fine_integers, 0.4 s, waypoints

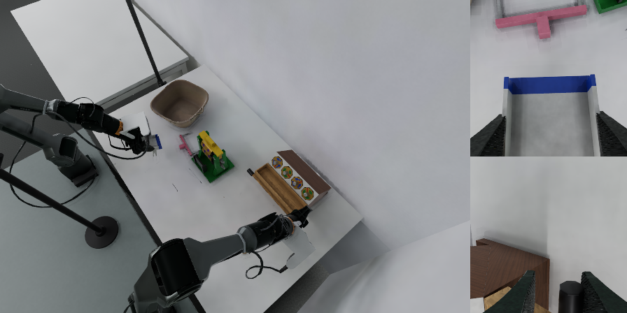R 483 -363 83, 58 -6 -81, -82 -1 -58, 34. L 246 175 106, 46 -13 -88, -27 -96 0, 58. Camera 187 -437 902, 30 41 -86, 80 -60 -1
48259,-36285,8280,-18750,19000,-6578,3354,24602,17549,10617,29529,-4145,7547,5772

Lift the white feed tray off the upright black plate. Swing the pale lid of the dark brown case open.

47653,-36197,7712,-18867,19194,-6246,3434,21363,23112,9114,28672,-3914,9465,4662
